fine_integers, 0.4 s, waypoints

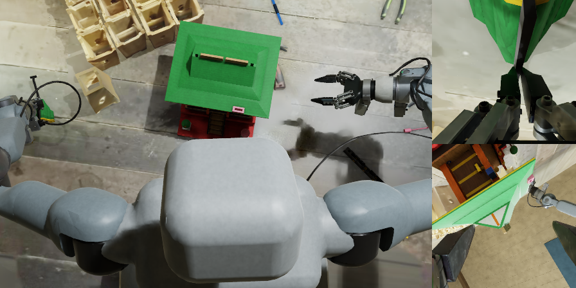R 369 -272 296, 12 93 -34, -84 28 46, 80. L 441 607 29, 44 8 -90, -18 98 0, 6. Camera 13 18 1544, 17 -1 -99, -3 -100 0
36868,-27175,29600,-9665,19263,12539,7982,44064,60692,2947,-2490,26728,581,577

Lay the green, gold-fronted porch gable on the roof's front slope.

36864,-27177,29597,-9667,19255,12534,8034,40764,51209,13828,-1602,28267,1078,0
